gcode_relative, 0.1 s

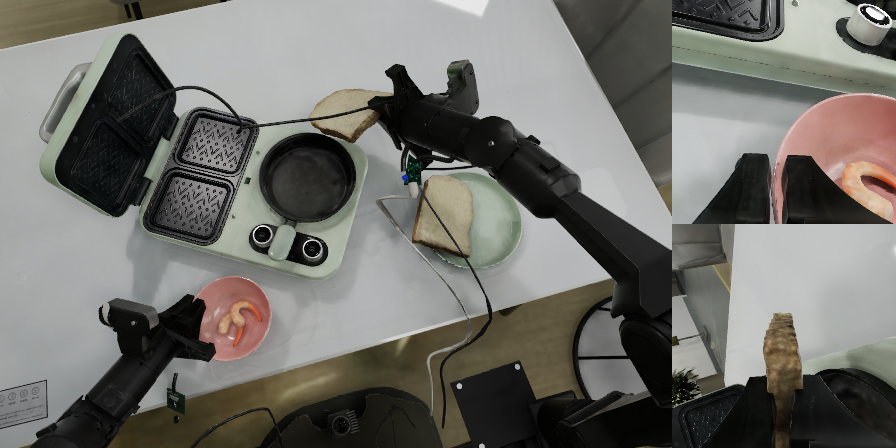R 497 -138 182, 73 38 -57, -51 -25 -82, 5. L 309 214 54, 65 -53 -54, -51 -84 21, 5. Camera 149 24 762, 31 -8 -95, -26 -97 0

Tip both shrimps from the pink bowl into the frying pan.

T1 G91 G1 X11.5 Y25.8 Z-1.6 A0.5 B-1.1 C2.2 S1.8
T2 G91 G1 X0.0 Y-0.3 Z9.7 A0.0 B0.0 C0.0 S0.0
